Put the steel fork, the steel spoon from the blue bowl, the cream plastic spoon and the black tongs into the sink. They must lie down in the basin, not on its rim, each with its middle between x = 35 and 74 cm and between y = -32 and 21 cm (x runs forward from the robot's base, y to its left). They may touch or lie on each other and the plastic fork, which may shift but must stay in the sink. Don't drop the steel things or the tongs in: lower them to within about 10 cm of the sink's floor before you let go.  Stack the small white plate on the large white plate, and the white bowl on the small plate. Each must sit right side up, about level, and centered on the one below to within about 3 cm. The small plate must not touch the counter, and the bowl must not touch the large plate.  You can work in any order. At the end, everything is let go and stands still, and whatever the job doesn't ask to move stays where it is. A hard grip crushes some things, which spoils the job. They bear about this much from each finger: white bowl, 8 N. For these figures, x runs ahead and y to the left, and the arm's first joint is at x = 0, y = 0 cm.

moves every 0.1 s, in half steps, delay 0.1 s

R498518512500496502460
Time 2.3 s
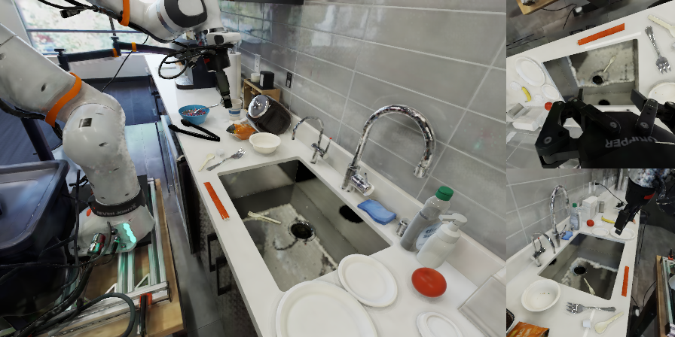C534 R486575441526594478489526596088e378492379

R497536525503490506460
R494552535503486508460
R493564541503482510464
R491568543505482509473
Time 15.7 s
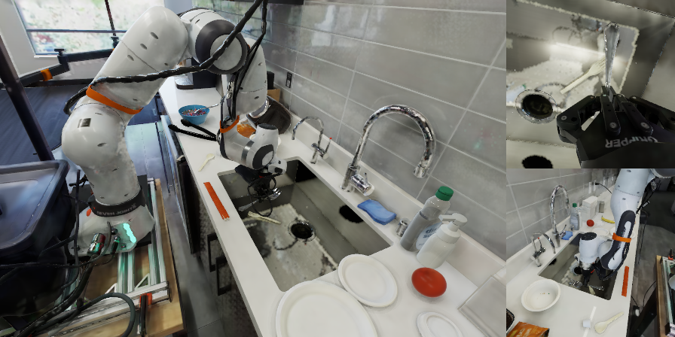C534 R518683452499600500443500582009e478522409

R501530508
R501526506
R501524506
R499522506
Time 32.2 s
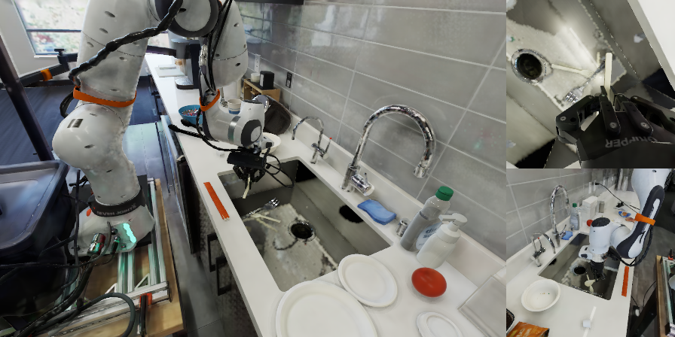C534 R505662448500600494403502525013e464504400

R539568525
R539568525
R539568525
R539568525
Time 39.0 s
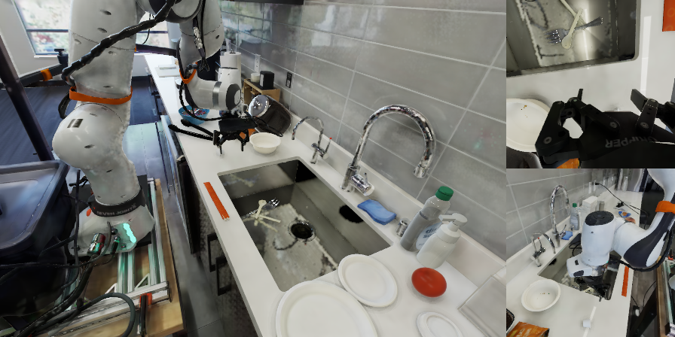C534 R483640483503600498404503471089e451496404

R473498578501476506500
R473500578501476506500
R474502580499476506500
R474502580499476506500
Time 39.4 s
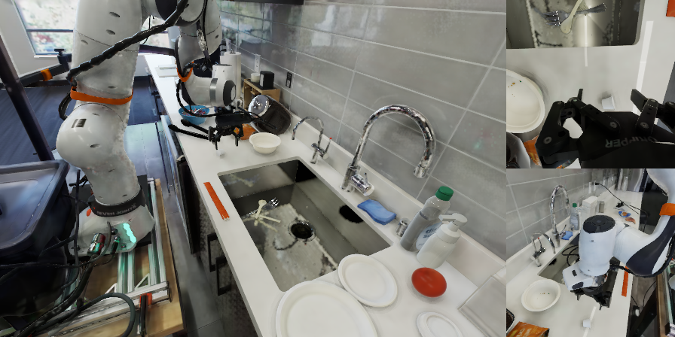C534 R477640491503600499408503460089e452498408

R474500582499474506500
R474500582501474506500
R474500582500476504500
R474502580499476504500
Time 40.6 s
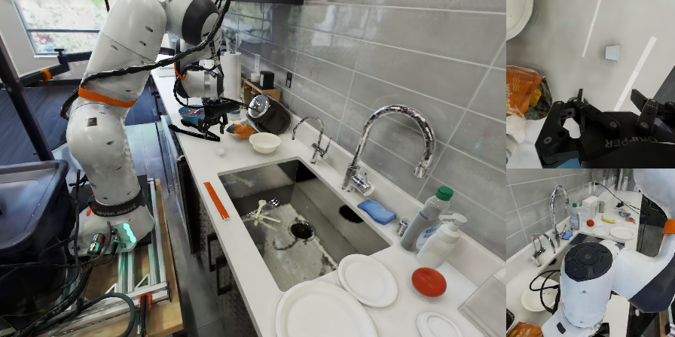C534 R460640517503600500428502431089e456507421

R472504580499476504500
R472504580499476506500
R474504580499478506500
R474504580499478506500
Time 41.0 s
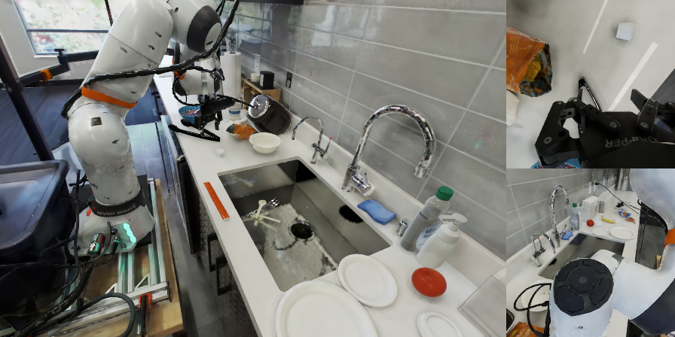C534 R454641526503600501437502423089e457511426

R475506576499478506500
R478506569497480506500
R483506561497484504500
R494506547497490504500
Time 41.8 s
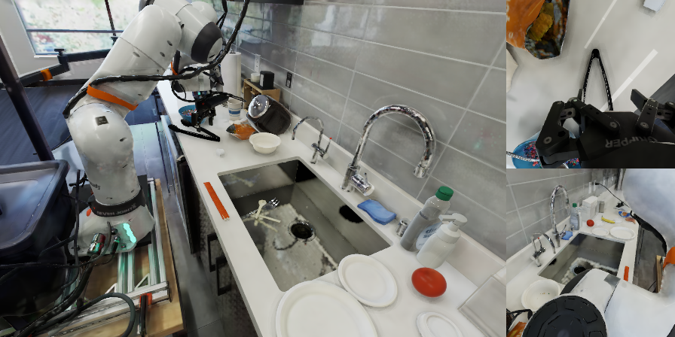C534 R447641537502600502448502414089e456518433

R498504534497492504500
R496504535497494504500
R500504532497494504500
R503504526497496504500
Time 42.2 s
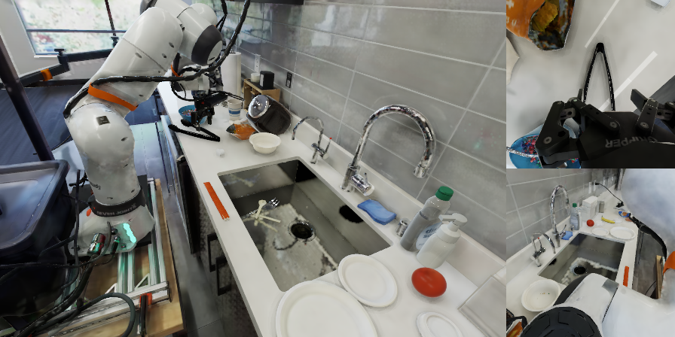C534 R446641540502600501451502413089e456519435

R507504521
R508504517
R508504515
R508504515
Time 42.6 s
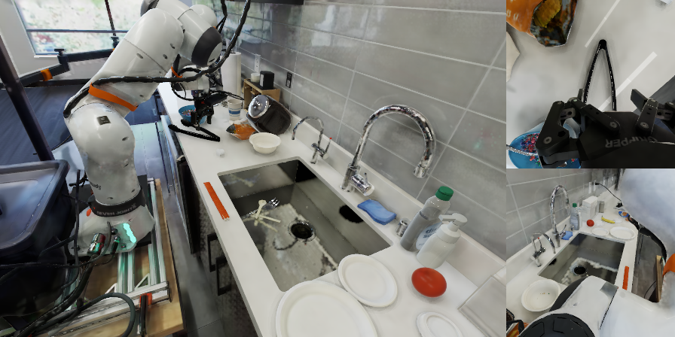C534 R446641541502600501452501412089e456520436

R506504515
R503502512
R501502508
hold
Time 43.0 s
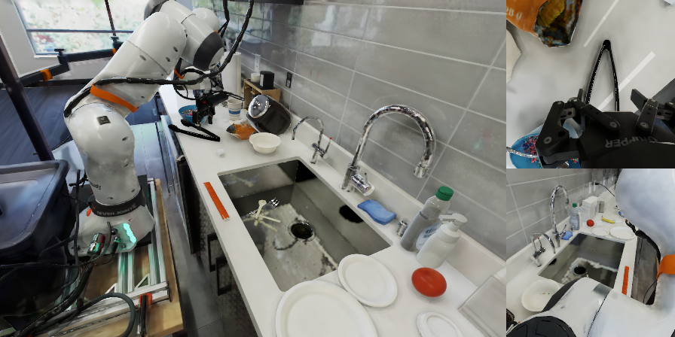C534 R447642543500600500452500412089e457522437

hold
R500496496
R500496496
R501496496
R501498496
R501498496
R501498496
R501498496
R501498496
R501498496
R501498496
R501498496
R501498496
R501498496
R501498496
R501500494
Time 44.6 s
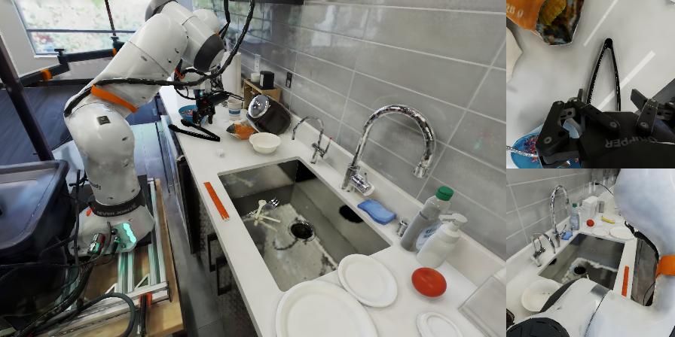C534 R446641543500600500452500412089e457523437

R500500496
hold
hold
hold
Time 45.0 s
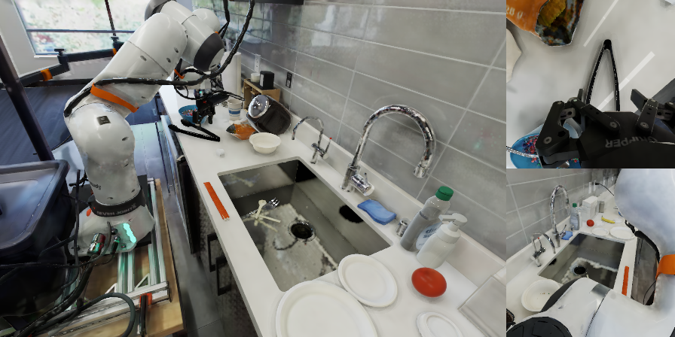C534 R447642542500600499453500412089e457523437

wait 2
R501514496
R505526491
R505546493
R502560498
R499560508
R494558515506500501500
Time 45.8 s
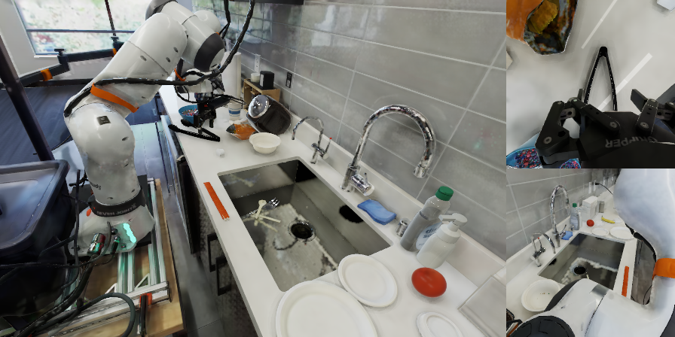C534 R448647538500600497452498412089e458523437

R491544521506500501500
R491530523508500501500
R493520525508500499500
R495516525508500499500
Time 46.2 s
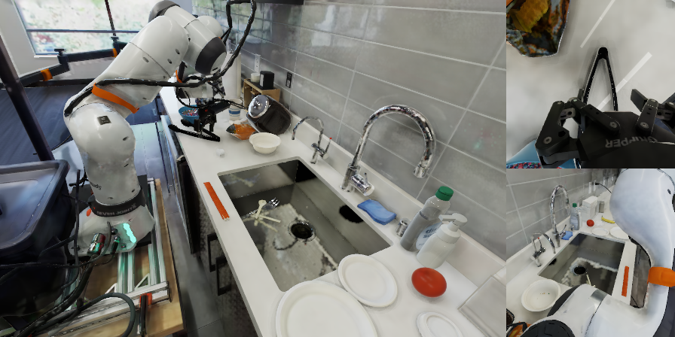C534 R448651538499600498452498412089e459525438

R495514523506500499460
R495516521506500499460
R494514519504500500460
R496512517504500500460
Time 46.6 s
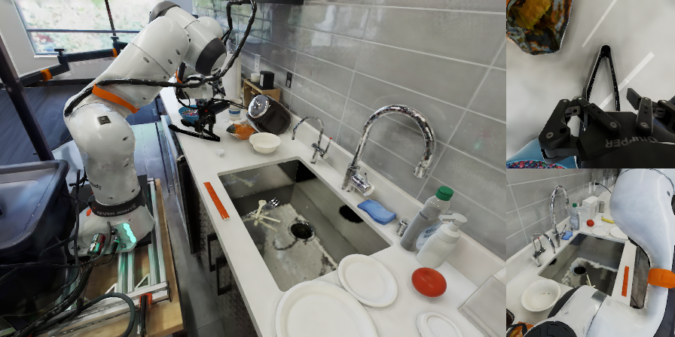C534 R448652540500600499452499412068e459526438

R500508512502500500460
R501502510500502500460
R505504505500502500460
R506504503500502500460
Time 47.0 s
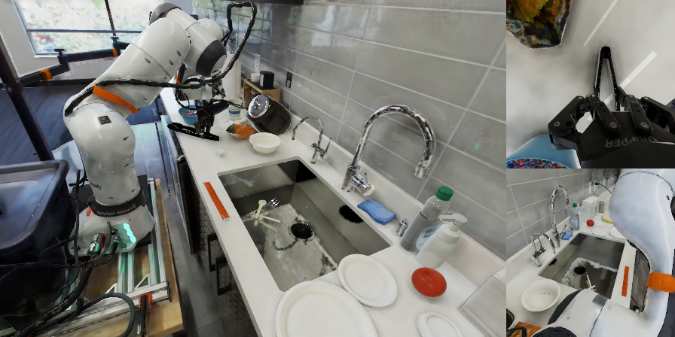C534 R447652541500600501452501412033e459527439

R504506500498500500467
R502506498498500500468
R501504496498500500468
R499504494
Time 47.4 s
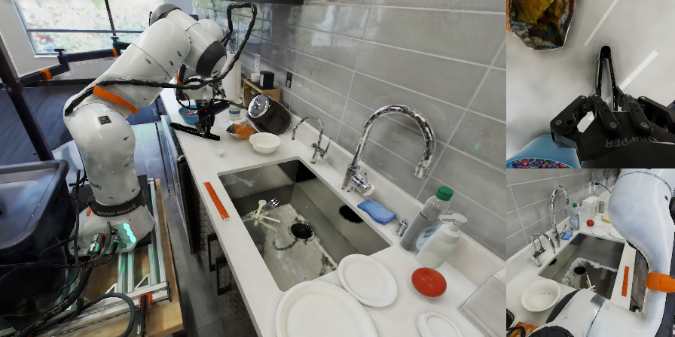C534 R448652542500600501452501412033e459527439

R499504494
R499504494
R499504494
R499476494
R499446494
R499418494
R499390490
R498374484
R497368478
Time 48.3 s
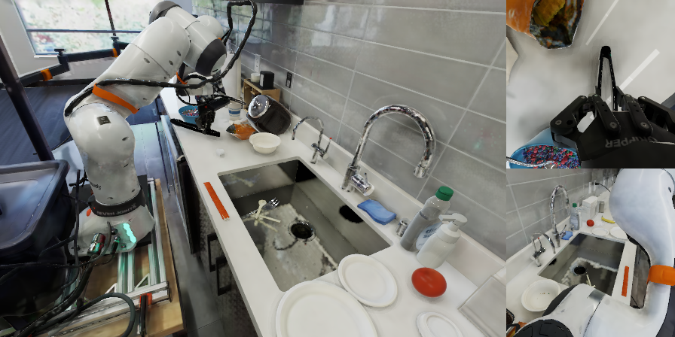C534 R448643544500600503450502413033e458524437

R495398474494496501490
R493432473494494501490
R492462471494494501490
R490478469494494503490
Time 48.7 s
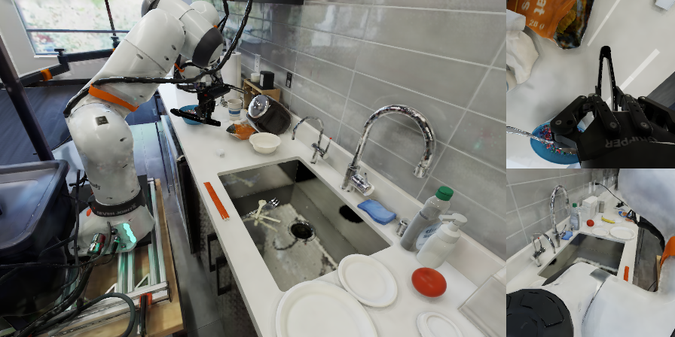C534 R449633545501600503450503413033e457519434

R488480469492494503490
R490480469494496503490
R493478475494496503490
R496480480
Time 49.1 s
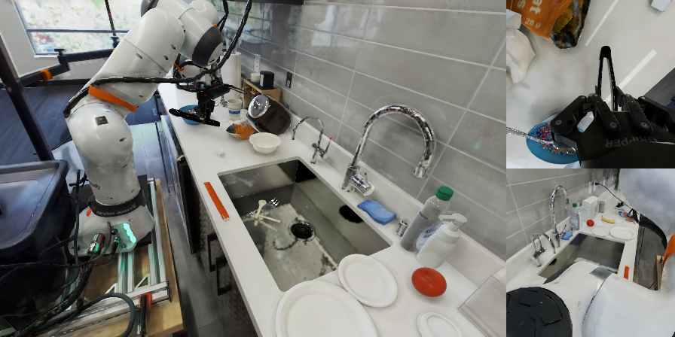C534 R448632543500600501451501413033e456518434

R498486486
R499494494
hold
R500504502
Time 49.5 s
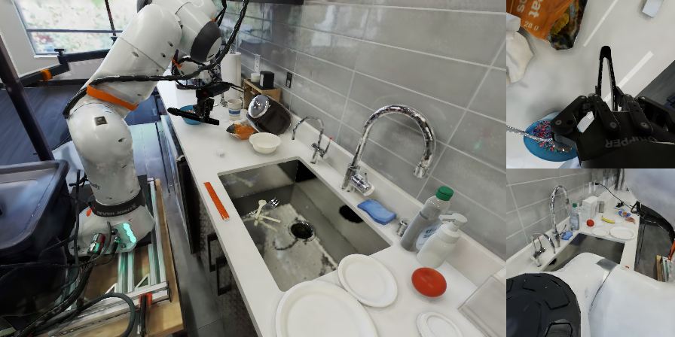C534 R447630541500600500452500412033e456516432

R500504504
R501504506
R501504506
R501504506
R501502506
R501502506
R499502506
R499502506
R499502506
R499502506
R501502506
R501502506
R500500504
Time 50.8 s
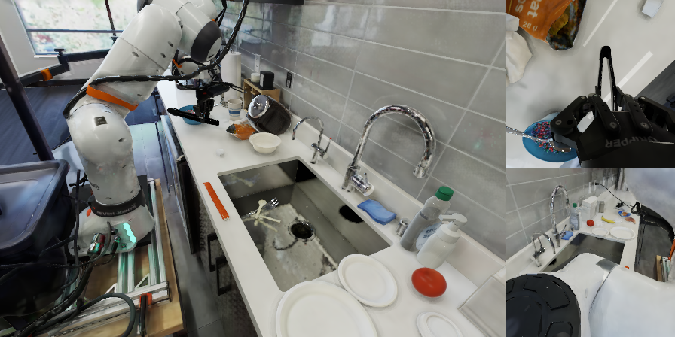C534 R448630541500600500452500412033e456516432

R499500504
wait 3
R512502484
R526502468
R540504453
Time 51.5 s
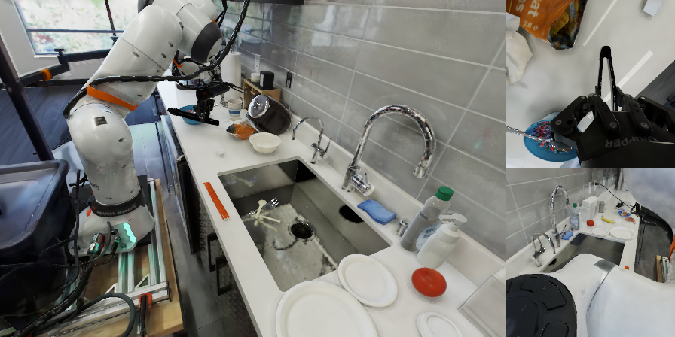C534 R448630541499600500452500412033e457516432

R549504437
R548502430
R545498426
R541496424
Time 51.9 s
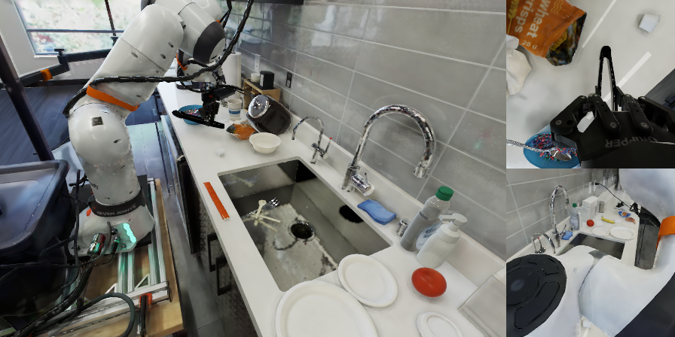C534 R456633535498600499452498413033e459515428

R539494423
R539494423
R539492423
R539492423
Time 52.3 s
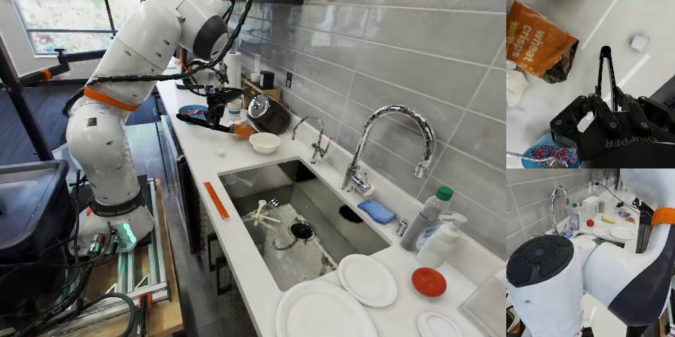C534 R463633526498600499452498413033e461512422

R539494423
R537494423
R537494425
R537494425
